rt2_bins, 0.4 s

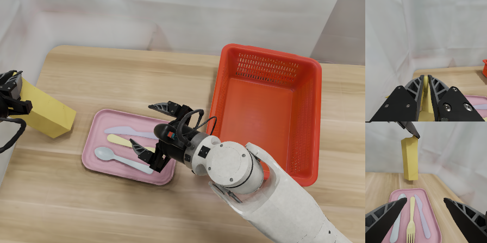R 379 124 138, 52 74 -42, 85 -46 24, 82. L 441 375 245, 88 -14 -45, -17 -99 -1, 9. Camera 95 39 802, 41 0 -91, 0 -100 0

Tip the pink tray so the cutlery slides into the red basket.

0 88 159 92 108 118 156 0 128 128 128 128 128 128 255
